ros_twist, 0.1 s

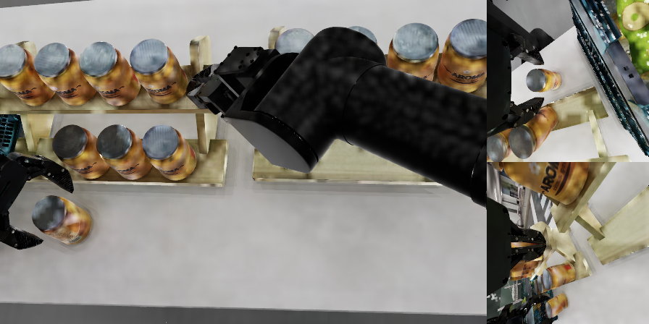R 554 23 153, 44 58 -69, -80 60 0, 0. L 381 276 71, -7 -17 -98, 90 -44 1, 84. Camera 158 -192 853, 35 19 -92, 4 -98 -19

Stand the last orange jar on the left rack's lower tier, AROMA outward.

right_twist: {linear: {x: 0.005, y: -0.001, z: 0.006}, angular: {x: 0.00, y: 0.00, z: 0.00}}
right_gripper: {position: 0.000}
left_twist: {linear: {x: 0.009, y: 0.010, z: -0.020}, angular: {x: 0.03, y: -0.02, z: 0.03}}
left_gripper: {position: 0.081}
